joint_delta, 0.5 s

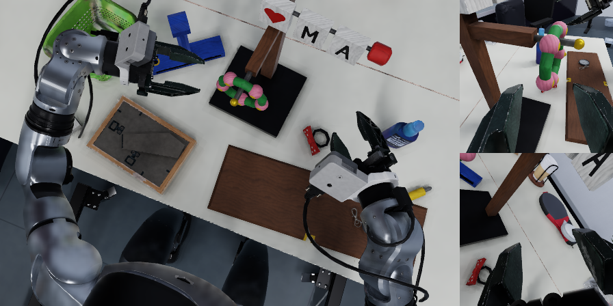R joints -30 -63 -3 -28 5 23 46, 340 -139 225, 77 53 -35, 55 -29 78, 49. L joints -53 52 -4 11 -39 34 -74, 333 100 223, 24 -95 -18, -97 -24 1, 41. Camera 133 -37 833, 18 7 -98, 37 -93 0

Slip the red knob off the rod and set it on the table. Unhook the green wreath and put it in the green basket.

R428481558541352404412499 L501504496500488496508499
